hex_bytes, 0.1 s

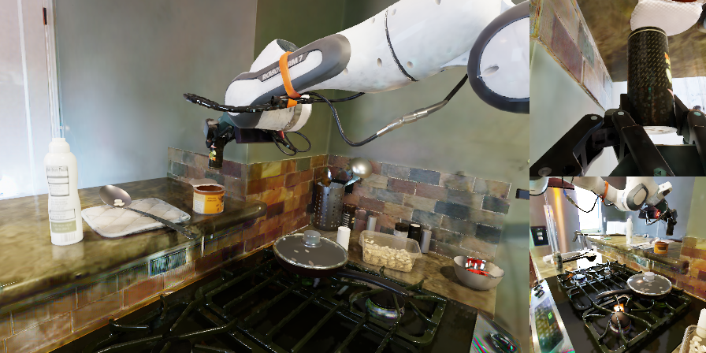R -128 95 841, -50 65 57, -76 -1 -66, 40. Camera 447, 2 21 98, 100 -8 0

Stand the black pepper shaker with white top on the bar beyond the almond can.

7C580B87E7F07EF7EDFFD
